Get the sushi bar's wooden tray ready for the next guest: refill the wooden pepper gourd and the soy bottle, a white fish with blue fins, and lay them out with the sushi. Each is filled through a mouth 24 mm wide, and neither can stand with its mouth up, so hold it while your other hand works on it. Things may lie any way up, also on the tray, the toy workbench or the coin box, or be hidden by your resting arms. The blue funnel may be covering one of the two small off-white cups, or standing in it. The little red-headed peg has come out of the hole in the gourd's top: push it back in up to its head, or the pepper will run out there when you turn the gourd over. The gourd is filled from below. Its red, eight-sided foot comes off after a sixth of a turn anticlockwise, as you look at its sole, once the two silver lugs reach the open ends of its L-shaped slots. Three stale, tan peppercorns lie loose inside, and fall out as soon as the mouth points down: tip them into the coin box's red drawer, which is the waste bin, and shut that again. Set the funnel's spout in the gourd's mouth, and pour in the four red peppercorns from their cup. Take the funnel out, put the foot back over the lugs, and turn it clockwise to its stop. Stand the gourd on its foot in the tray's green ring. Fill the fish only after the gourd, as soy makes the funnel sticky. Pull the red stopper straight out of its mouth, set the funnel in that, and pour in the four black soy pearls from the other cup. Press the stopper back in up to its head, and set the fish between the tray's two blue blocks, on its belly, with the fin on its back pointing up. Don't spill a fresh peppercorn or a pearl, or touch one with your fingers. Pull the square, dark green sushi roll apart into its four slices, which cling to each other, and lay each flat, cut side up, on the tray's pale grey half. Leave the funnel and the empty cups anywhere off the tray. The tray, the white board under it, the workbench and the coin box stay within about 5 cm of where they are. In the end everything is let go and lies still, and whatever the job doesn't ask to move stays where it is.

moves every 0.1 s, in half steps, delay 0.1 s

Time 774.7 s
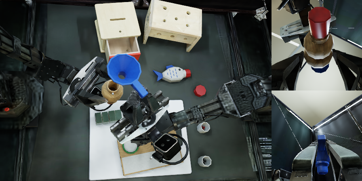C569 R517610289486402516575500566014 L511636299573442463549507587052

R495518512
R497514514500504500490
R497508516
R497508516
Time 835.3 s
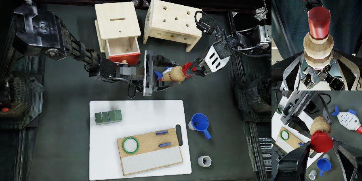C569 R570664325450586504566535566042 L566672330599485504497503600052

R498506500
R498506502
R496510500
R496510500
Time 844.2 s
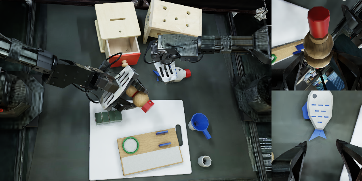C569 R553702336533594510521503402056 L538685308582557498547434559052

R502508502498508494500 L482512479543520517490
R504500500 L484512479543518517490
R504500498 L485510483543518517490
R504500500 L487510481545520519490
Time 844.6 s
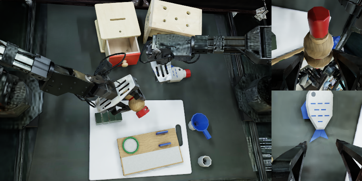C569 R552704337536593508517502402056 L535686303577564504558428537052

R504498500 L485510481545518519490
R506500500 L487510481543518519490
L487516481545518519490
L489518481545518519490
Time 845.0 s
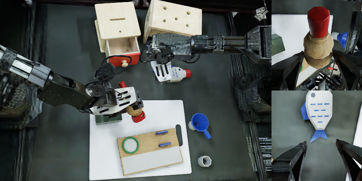C569 R553704337536593508516502401056 L533685299572569512567427512052

L492518479546518522490
L494516479546516522490
L494518479546516522490
L496516478547516520490
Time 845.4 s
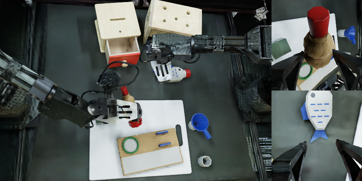C569 R553704337536593507516502401056 L531686294567571522574434488052

L496516476549516520490
L498516474549514520490
L498514474549514520490
L502514472549512520490
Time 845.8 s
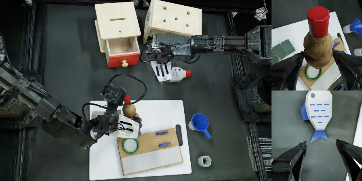C569 R553704337536593507516502401056 L530687289562571535578447467052

L502514470549510520490
L505516464551510520490
L507516458551510520490
L512518453547508520490
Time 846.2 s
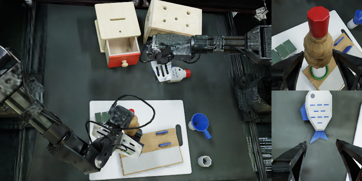C569 R553704337537593507516501401056 L531689282557566549580467451052

L512520453543504517490
L511520465533502515490
L506526476523502510490
L505530488516502505490
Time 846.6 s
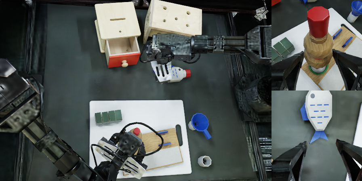C569 R553704337537593507516501401056 L533692275553561559581484444052

L502534494514500505490
L502528494512502503490
L502522496510502503490
L502518500508500501490
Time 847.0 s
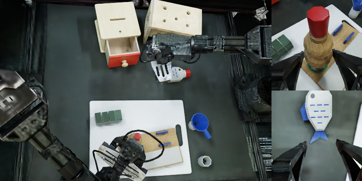C569 R553704337537593507516501401056 L533697273551560561581489443052

L502522500508500501490
L500524500508502501490
L500524502508502501490
L500518504508502501490
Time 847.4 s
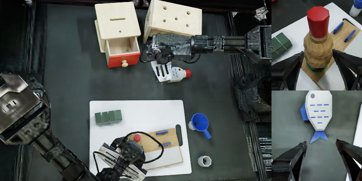C569 R553704337537593507516501401056 L533699273551560562581489443052

L498514504508502501490
L498510504508502501490
L498510506508502503490
L498512504508502503490
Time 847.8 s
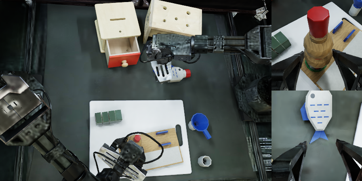C569 R553704337537593507516501401056 L534700272552559561581488443052

L498510504508502503490
L496508504506500500490
L496504504
L498502504
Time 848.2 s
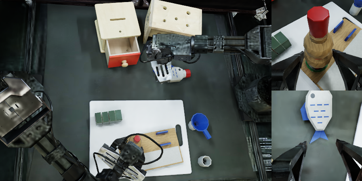C569 R553704337537593507516502401056 L533701273552558563581490442052

hold
hold
hold
hold
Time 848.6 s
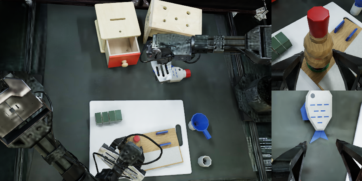C569 R553704337536593507516502401056 L533701273552558563581491442052

hold
hold
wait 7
R504514500502500498500 L500502500502496504490
R510526503 L500502500505492508490
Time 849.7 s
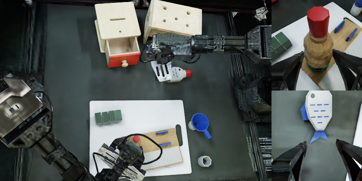C569 R553704337536593507516502401056 L533701273551558564581491443052

R518544503504502498500 L502500498504494506490
R522558504
R518552503
R516544503
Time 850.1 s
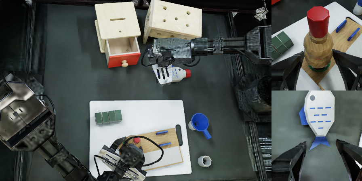C569 R555710337536593509516503401056 L533701273549557566583494444052

R514536501 L502502498
R512530503 L500504498
R510524503 L502504500
R508518503 L502506500
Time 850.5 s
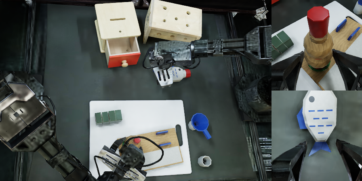C569 R557713337535593509516503401056 L533702273548558566583494445052

R506518502500502494500 L502510502
R506516500 L502512500
R506516502 L502508500
R502510500 L500504500
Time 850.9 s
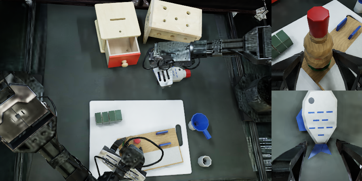C569 R557715337537593509516503401056 L533703273548558566583495444052

R500506500500500498460
R500504502502500500460 L502504500
R498500502502500500472 L500504502
R496500500500500500486
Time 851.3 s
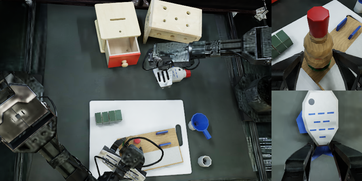C569 R558716337538592509515503401029 L533703273548558566583495444052

R498500500500498500486 L502504500
R498500500500498500486
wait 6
R500484500
R500470500
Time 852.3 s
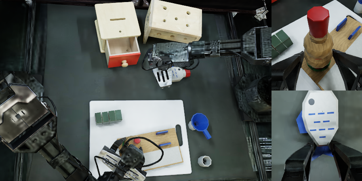C569 R557716338538592509515504401029 L533703273548558566583495445052

R500464500
R500466498
R496462500
R496462500
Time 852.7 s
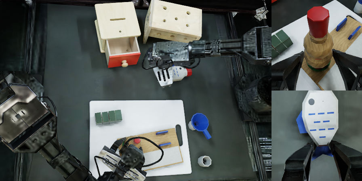C569 R558714338540591509516503401029 L533703273548558566583495445052

R496462500
R496462502500502506490
R496462500
R494460500500502506490
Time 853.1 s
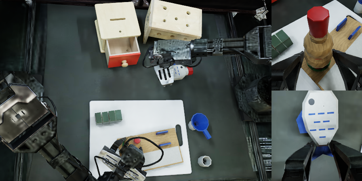C569 R558711338540591509516503401029 L533703273548558566583495445052

R496466500
R496474500
R496478500
R496478500
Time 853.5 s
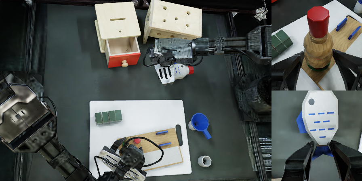C569 R558709338540591509515503401029 L533703273548558566583495445052

R498480500
R496478500
R498484500
R500492500
R500496502
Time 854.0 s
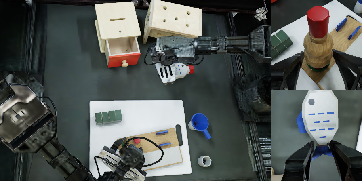C569 R558706337538592509515503401029 L533703273548558566583495445052

hold
hold
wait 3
R497494490498492502490 L500504502500500500514
R495488484494484506490 L500502500500500500512
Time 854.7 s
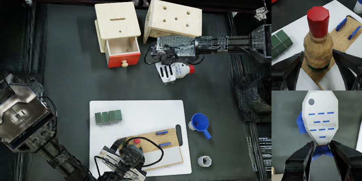C569 R557706338538592509515503401029 L533703273548558566583495445053

R492480469489476511490 L500500502500500500508
R489476455485468513490 L498496502
R490474445483464513490 L500494500
R490476445483462513490 L500494500
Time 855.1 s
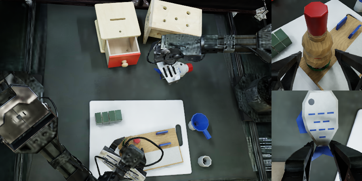C569 R556701333530595507530498405029 L533704273548558566583494444062

R490474445483462515490 L487482483
R490474447483464515490 L475470464
R490474449481464513490 L468458445
R492476447481464513490 L465450435
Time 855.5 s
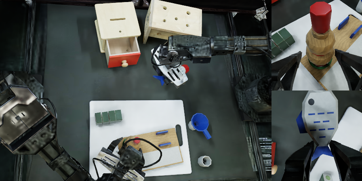C569 R554695325519598502552492415029 L531703271546557568584496446062

R492476447483464513490 L465454459500510496500
R490474445483464515490 L467460485505516492500
R490476443483462515490 L459460513511526489500
R490476445481464513490 L450460524515534485500
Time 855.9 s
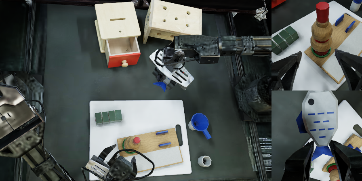C569 R553689317511599495571489430029 L525697266551555566581496441062

R488474445481464513490 L448458530515540485500
R486472447481464515490 L449462534515542485500
R484468445483464517490 L455464541515542485500
R484468445483464517490 L458466547517542485500
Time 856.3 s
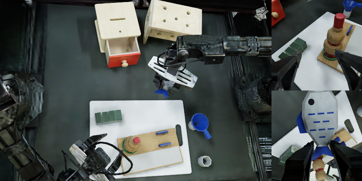C569 R552684310505599485585488449029 L516690272569544557565496424062

R482466442481462517490 L466470550519542487500
R482466446481464517490 L472470554519542487500
R482466446481464517490 L482476557523540488500
R484466445481464517490 L489478559525538488500
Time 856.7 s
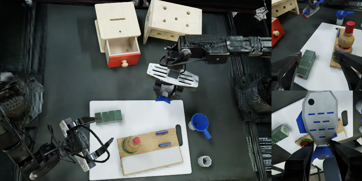C569 R551679302500597475596493472029 L510684280585532543545501411062

R484468443481462515490 L501484560531532490500
R484470441481462515490 L511486561535528491500
R484480449483470511490 L524492558539522493500
R487492457485476507490 L532496549540520495500
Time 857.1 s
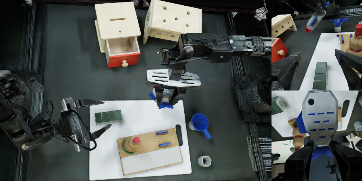C569 R550671295497593464600501494029 L510680290593519530527515405062

R490500473492486503490 L543502541544518497500
R493508481496494500490 L548510532546518501500
R495512486 L554514522546520503500
R495514488 L559516517544520503500
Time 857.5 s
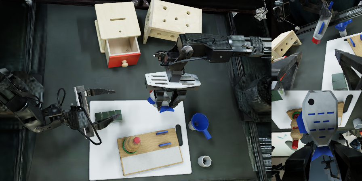C569 R549669293497592460600504501029 L518679298597510523518537409062

R495514488 L564520509542522503500
R495514486 L562518501536522501500
R497508490 L548514496526518502500
R496506494 L540512495518512501500
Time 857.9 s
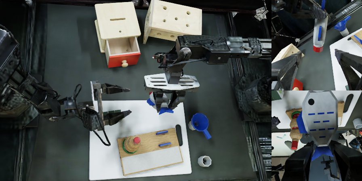C569 R549670291498591460600503502029 L528682301599507513507557418062

L535512495512510501500
L533512494510508501500
L526512500508506501500
L522512500508504503500
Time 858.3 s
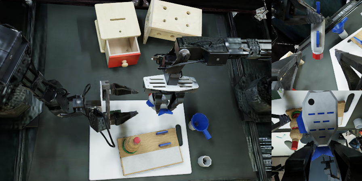C569 R549671291498591459600503502029 L533683300600506507502563422062

L514510501
L514508499
L516508501
L520508502
